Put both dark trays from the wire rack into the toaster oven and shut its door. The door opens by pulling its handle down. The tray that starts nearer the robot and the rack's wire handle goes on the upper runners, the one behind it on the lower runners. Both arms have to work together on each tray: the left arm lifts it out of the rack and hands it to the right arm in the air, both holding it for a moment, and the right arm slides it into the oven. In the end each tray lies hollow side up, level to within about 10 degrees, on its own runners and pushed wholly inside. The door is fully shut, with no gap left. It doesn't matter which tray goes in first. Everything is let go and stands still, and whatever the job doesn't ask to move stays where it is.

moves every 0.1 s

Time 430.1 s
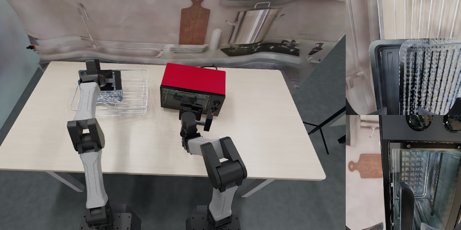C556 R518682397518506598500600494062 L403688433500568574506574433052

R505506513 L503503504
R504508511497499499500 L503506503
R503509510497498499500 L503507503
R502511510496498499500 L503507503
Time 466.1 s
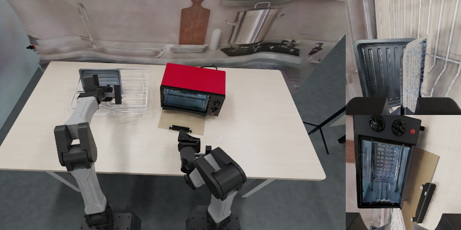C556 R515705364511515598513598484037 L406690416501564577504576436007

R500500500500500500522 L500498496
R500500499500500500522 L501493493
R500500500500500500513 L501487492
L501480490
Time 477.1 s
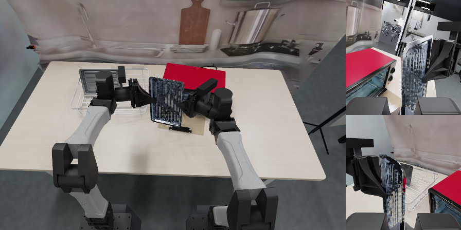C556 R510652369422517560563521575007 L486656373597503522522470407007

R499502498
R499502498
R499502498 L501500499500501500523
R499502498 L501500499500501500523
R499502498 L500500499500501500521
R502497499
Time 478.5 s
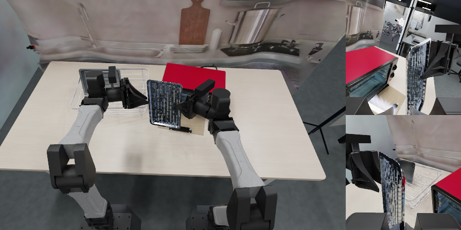C556 R508654368421519558561523576007 L478657373597503523523469408030

R502497500499507506493 L467502506507498510500
R503501500496512511493 L466512513508496514500
R504506501493517515493 L467529518505493517500
R504506504491519516493 L469540520503491520500
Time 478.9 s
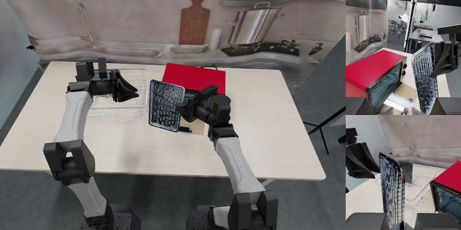C556 R509656366424516562564531570007 L468651378596509526527486405030

R504504507491521517493 L468540525504490523500
R503501506492521518493 L465533529507490525500
R502501505492522519493 L463528531509489526500
R504501506492522519493 L461528531509489526500
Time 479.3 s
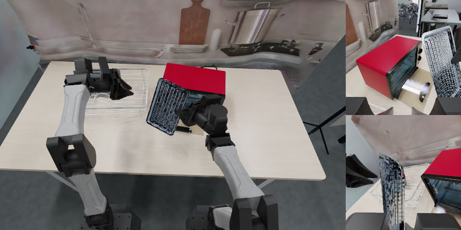C556 R510662365436513575569551551007 L459658387589526536537503407030

R505501507492522519493 L460529532509488526500
R506502507492523519493 L459529535510488526500
R506504506492523519493 L458529536510488526500
R506505505492523519493 L457526539512488526500
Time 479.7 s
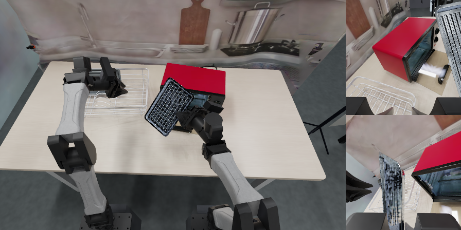C556 R510665365447512584568565534007 L451663394580539545542517411030

R507506506491523520493 L456523542514488527500
R508507506491523520493 L454520544515488527500
R509508505491524520493 L454518545515488527500
R509510504491524519493 L454517545516488527500
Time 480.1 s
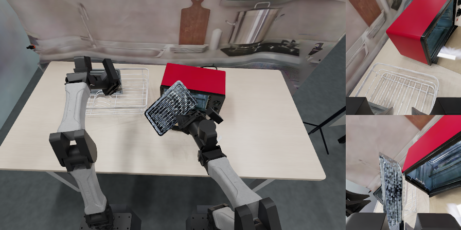C556 R510670364464514592559580510007 L441669405565550558543539418030

R509512503491524519493 L453516545516488527500
R510513504492524519493 L454515544516488527500
R511516503491524519493 L455518543515488527500
R511518503491524519493 L455522542514488527500
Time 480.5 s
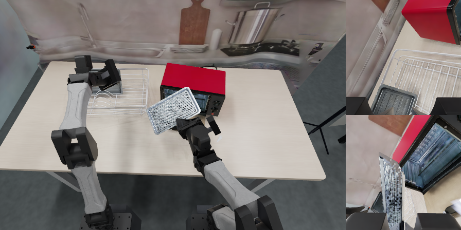C556 R510675363480519596544589492007 L430670416547552571539560430030

R511520503491524519493 L456525541513488527500
R511525502489524519493 L456527539512488526500
R510531502488523518493 L456527539512488526500
R510537502486523517493 L457525538512488526500
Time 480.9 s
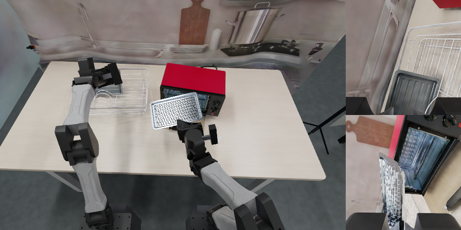C556 R510677363494521597522596480007 L419674427529551581529576442030

R510541504485521514493 L458523537513488526500
R511540505485519511493 L460522535512489525500
R510532505488515507493 L469518526509491520500
R507522508491512504493 L473516522508491518500
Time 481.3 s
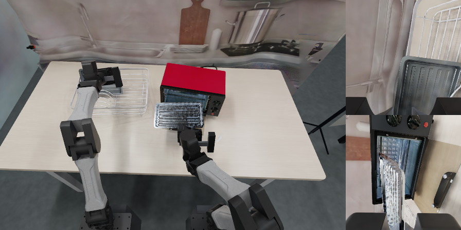C556 R512686364505532594505594467007 L410679436514546588517586452030

R504514510494509503493 L475511519508492516500
R501509512496507502493 L476508519508492515500
R500506513497506502493 L479508517507493514500
R501504512497506501493 L483507514506494511500
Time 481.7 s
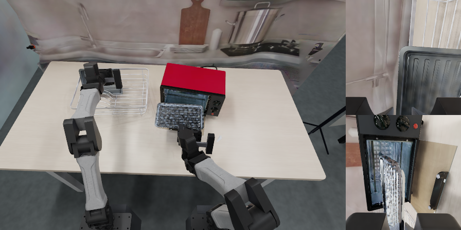C556 R513689365508536593499593464007 L405682440506543590509590457030

R501503513497505500493 L487503510505496509500
R502504513497505499493 L490498507504496506500
R502505514497505499493 L492497505504497505500
R502506514497505499493 L493499504503497504500
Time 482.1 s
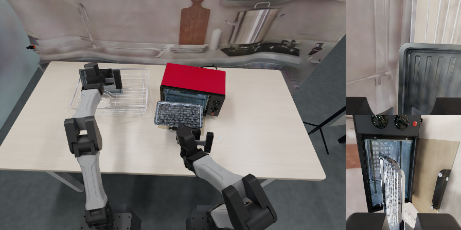C556 R512689367509537593496593463007 L404681442503540591507591459030

R503506515496505499493 L493502504502497504500
R504505514497505499493 L493504503501497503500
R504505511497504498493 L495505503501498503500
R504505508498503498493 L496505502
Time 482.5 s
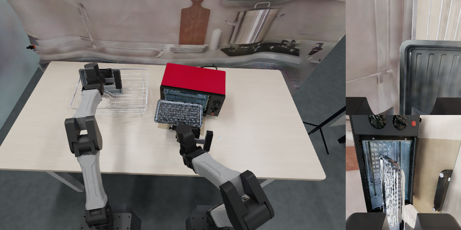C556 R512689369510538592494593463007 L403681442501539592505592461030

R503505507498503497493 L498503501
R503505507498503497493
R503505507498503497493
R503504505498503498493
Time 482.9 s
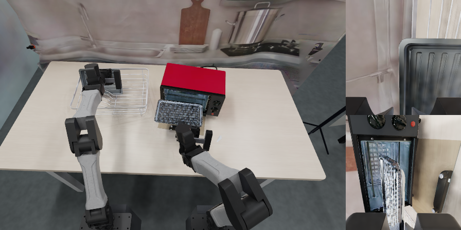C556 R512690370511539592495592462007 L402681443500538592504592462030

R503502503499502498493
R503500502 L500502499
R502501501 L500502499
L501502499
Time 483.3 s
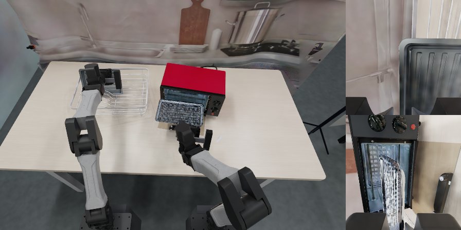C556 R513690371513539591495592461007 L402681443500538592504592462030

L501502499
L501502499
L500502499
L501502499
R502500504 L501502499
R506500508499499500493
R508500512 L500502499
R506499514499496501493
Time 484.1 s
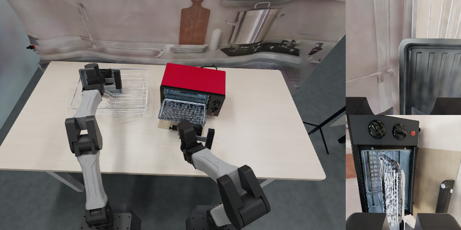C556 R517690374517540590494592461007 L402682443500539592504592462030

R500499513500495501493
R496499513500494501493
R493498513500494501493
R493495515501494501493
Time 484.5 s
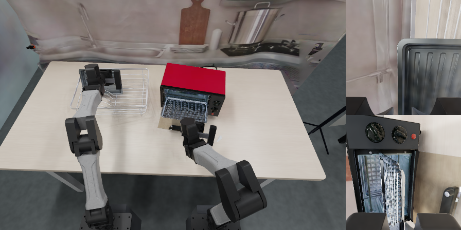C556 R519692378517541589494591459007 L402682443500539592504592461030

R495494514502494501493
R497496512502495501493
R498496512502495501493
R500494514503496501493
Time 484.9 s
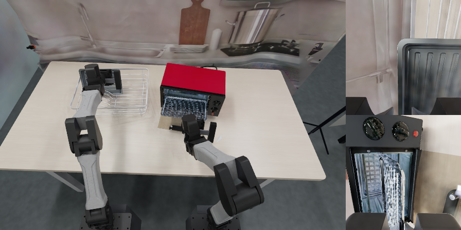C556 R519693381514543589495590457007 L402682443500539592504592461030

R500492516504497501493
R500491517504498501493
R499492516504498501493
R499492515504498501493
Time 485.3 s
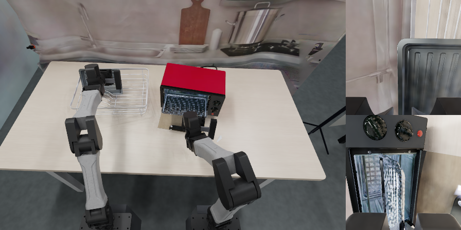C556 R520693385514543589496590457007 L402682443500539592504592461030

R499491513504498502493
R498491515504498502493
R497491516504497502493
R495491517504497502493
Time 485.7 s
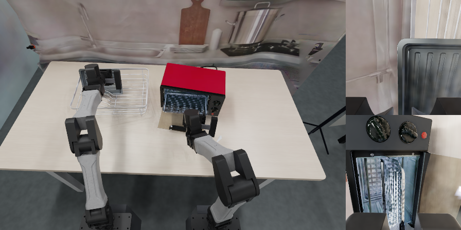C556 R521692388514542589496591458007 L402682443500539592504592461030

R495493511503497502493
R495495505502497502493
R495494503503497502493
R495494503503497502493
R495494503503497501493
R495494503503497501493
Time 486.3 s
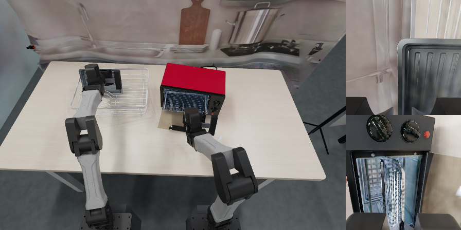C556 R521692390514542590495591458007 L402682443500539592504592461030

R495494503503497501493
R496495502502498501493
R496497501
R497498501
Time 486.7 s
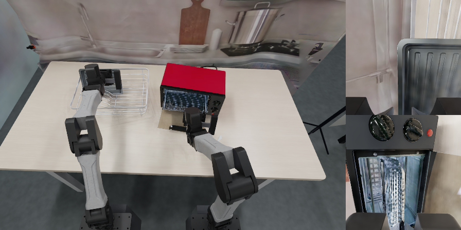C556 R521691390513541590495591460007 L402682443500539592504592461030

R497498500
R497498500
R497498500
R497498500
R497498500
R497499500
R498499500
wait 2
R500500509500501501493 L500501506
R500501517500503501493 L500503511499500500500
R501503525500504500493 L500505516
R502506526499505500493 L500508520
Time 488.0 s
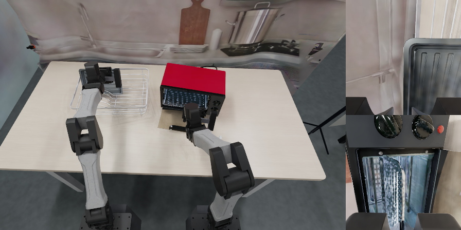C556 R520690397514539591494592462007 L402680445500537593504593463030

R506509529498505500493 L501515518497500499500
R508511532498504500493 L502520515495500499500
R510512533497504500493 L503520512495500499500
R510515531496502500493 L503518510496500499500
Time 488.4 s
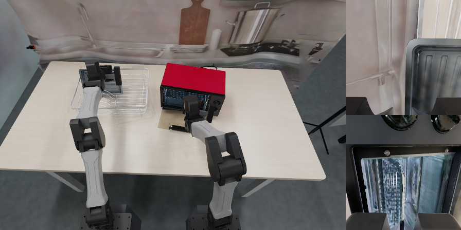C556 R521690409516537592493593464007 L401682450500538592504592462030

R509516524496501499493 L503516509497500500500
R507517518495501499493 L504515510
R506518512494501498493 L504514508
R506517510494501498493 L504513505
